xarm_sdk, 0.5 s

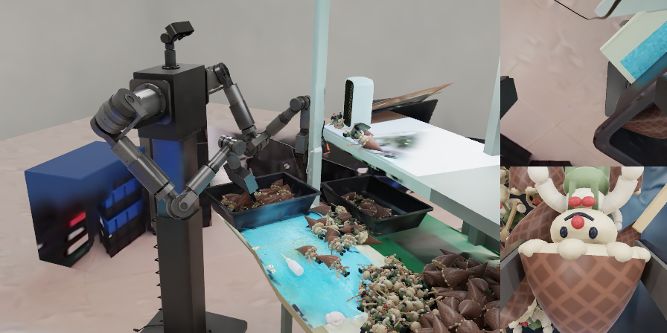R 309 53 105, 18 41 -89, 83 -56 -9, 58. L 448 417 146, -2 0 -100, -1 -100 0, 80. Camera 938 -1679 910, -32 88 -34, 94 34 0
right.set_servo_cartesian([308.9, 53.4, 105.1, -174.1, -26.2, 53.4])
right.set_gripper_position(621)
left.set_servo_cartesian([447.5, 416.8, 146.1, 179.7, 1.0, -0.5])
left.set_gripper_position(850)

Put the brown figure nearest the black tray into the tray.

right.set_servo_cartesian([307.1, 52.6, 84.6, -173.9, -25.5, 53.3])
right.set_gripper_position(790)
